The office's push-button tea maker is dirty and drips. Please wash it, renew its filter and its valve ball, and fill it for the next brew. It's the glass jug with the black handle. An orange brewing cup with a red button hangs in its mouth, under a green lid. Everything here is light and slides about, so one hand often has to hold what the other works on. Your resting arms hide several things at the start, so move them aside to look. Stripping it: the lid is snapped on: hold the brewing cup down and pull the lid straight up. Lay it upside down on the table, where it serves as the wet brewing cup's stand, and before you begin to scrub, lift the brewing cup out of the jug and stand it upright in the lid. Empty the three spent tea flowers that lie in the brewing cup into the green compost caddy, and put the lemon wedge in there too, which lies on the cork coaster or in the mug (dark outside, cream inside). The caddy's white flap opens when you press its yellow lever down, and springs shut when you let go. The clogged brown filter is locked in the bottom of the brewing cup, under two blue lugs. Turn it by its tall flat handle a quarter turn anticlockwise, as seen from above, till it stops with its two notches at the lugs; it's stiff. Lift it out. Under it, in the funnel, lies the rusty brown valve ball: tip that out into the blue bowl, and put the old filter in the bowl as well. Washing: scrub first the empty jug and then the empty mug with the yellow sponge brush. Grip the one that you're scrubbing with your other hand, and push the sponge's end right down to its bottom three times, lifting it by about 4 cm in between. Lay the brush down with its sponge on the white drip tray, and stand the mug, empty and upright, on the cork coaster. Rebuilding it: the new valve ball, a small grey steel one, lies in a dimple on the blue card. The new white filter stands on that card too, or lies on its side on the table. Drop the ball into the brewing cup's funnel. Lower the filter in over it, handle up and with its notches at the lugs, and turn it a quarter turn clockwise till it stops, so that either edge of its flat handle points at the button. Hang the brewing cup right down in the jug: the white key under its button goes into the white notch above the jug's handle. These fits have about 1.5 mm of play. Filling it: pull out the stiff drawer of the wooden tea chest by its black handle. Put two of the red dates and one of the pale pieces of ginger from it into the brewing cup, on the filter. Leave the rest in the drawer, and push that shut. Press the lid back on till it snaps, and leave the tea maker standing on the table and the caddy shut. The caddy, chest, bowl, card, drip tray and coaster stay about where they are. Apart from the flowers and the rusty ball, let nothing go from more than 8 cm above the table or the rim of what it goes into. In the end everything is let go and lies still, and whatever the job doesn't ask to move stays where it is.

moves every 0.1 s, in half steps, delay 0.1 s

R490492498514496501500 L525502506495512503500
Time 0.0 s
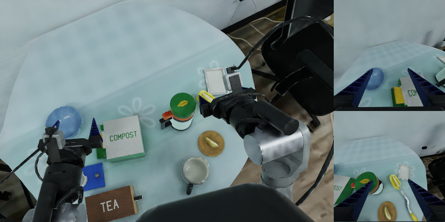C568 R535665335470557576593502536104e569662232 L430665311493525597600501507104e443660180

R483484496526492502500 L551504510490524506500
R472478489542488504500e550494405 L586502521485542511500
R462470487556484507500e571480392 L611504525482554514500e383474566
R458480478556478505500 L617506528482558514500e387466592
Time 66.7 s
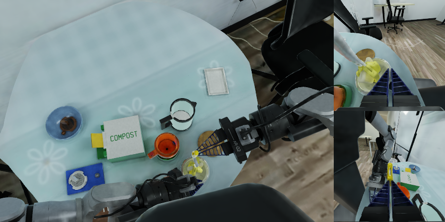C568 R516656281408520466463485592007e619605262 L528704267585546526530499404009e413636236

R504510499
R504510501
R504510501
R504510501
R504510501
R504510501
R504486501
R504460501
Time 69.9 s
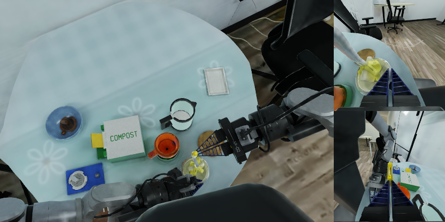C568 R516656281408519466463485591007e619605261 L528704268585546526530499404009e412636236

R504512501
R504512501
R504510501
R504510501
R504512501
R504512501
R504510501
R504510501
R504512501
R504482501
R504450501
R501398502
R498366501
R498384500
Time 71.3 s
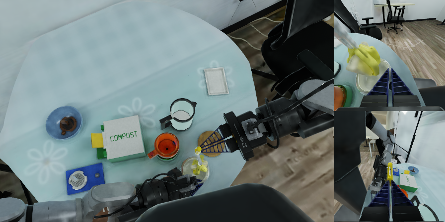C568 R517642282408521467464487592007e621596259 L528704268585546526530499404009e412636236

R497416497
R499430498
R499430498
R513458513516486492494
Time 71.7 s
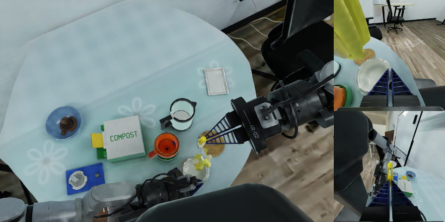C568 R517624282408521467463486592007e622586258 L528704268585546526530499404009e412636236

R526484527533476483494
R536530548546472480494
R543574552553464478494
R543592554553464476494
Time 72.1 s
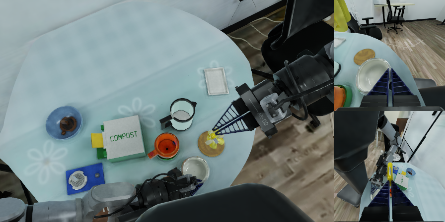C568 R523627287420543458443470577007e619587263 L528704268585546526530499404009e412636236

R543590554553466476494
R543590552551464475494
R544592550552464473494
R544592550552464473494e487488513
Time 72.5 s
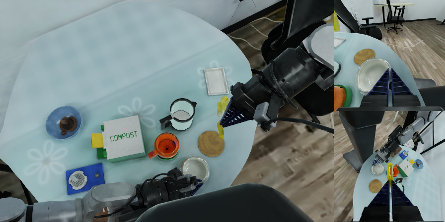C568 R534648298443573462419459543007e614592270 L528704268585546526530499404009e412636236

R542592549551462475494e492486508
R546594550552464473494
R544594548552464473494
R541594543549462475494
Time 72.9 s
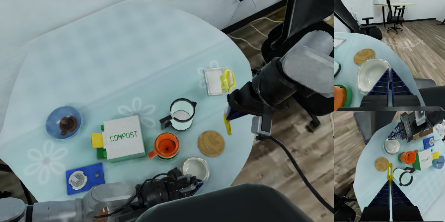C568 R544669311468593484405468504007e613591271 L528704268585546526530499404009e412636236

R544596541549462475494
R538596538547464476494
R535596533543466477494
R519586515524480487494
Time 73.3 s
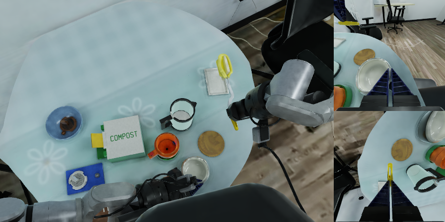C568 R554689322488598515405493470007e614596270 L528704268585546526530499404009e412636236

R505578497507492496494
R502568500
R500564498
R500548500
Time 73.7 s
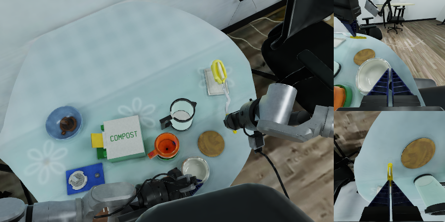C568 R555704323491597522407499463006e613604270 L528704268585546526530499404009e412636236

R500536498
R500518500500500500529 L500484500
R500506500500500500529 L500466500
R500500502500500502521 L510430502
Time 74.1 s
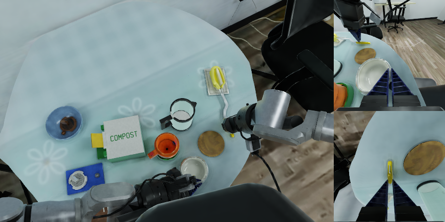C568 R556711322491597521407499463022e611608271 L527703268584547527531500405009e412635237

L520406503501500496492
R500468498 L547430544503492497492
R501438494 L573462581501486496492
R499394494 L582480604503482497492
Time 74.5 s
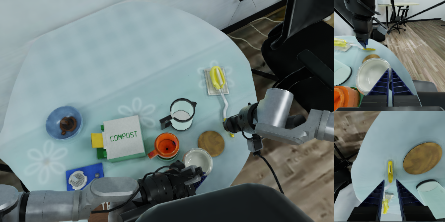C568 R556707322491597520407499463035e613605270 L532692275582547531536499407009e414630243

R500366490 L580490610504480499492
R499382496 L561512579502486499492
R497414495 L541530551500492498492e554538497
R497456495 L520544521e531540481
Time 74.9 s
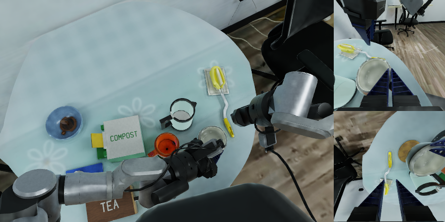C568 R557685320490597521407498464035e617592267 L545694294578547542547502412009e430635250

R497484503 L514540503
L509530498
L509518496
L509502496
